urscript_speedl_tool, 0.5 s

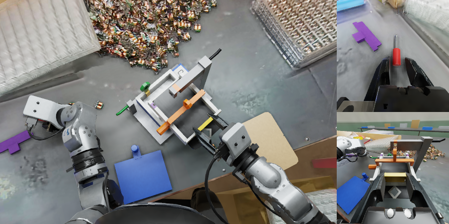R 79 586 146, -66 25 71, 73 0 68, 40. L -323 707 192, -74 66 16, 22 0 98, 31. Camera 718, 0 96 28, 100 0 0

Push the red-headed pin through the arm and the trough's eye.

speedl(in_tool([0.000, 0.000, 0.000, 0.00, 0.00, 0.00]), a=5) # right
rq_move(255) # right
speedl(in_tool([0.000, 0.000, -0.001, 0.00, -0.01, 0.00]), a=5) # left
rq_move(255) # left
